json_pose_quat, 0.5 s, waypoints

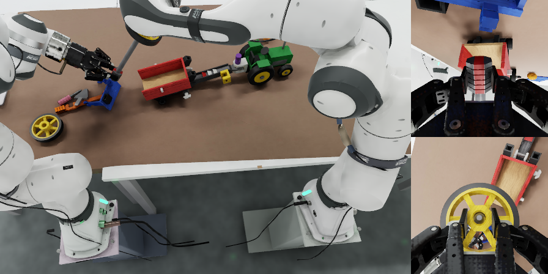R 434 151 324, 35 4 -94, -82 -48 -32, 35. L 425 298 120, -16 -82 -55, 99 -12 -10, 33. Camera -235 17 914, 44 -3 -90, -6 -100 0
{"right": {"position": [0.434, 0.151, 0.324], "rotation": [0.108, -0.849, 0.498, -0.141], "gripper": 0.035}, "left": {"position": [0.425, 0.298, 0.120], "rotation": [0.278, 0.643, 0.601, -0.385], "gripper": 0.033}}

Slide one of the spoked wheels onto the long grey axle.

{"right": {"position": [0.432, 0.180, 0.283], "rotation": [0.106, -0.851, 0.496, -0.140], "gripper": 0.000}, "left": {"position": [0.423, 0.300, 0.117], "rotation": [0.275, 0.644, 0.602, -0.383], "gripper": 0.000}}
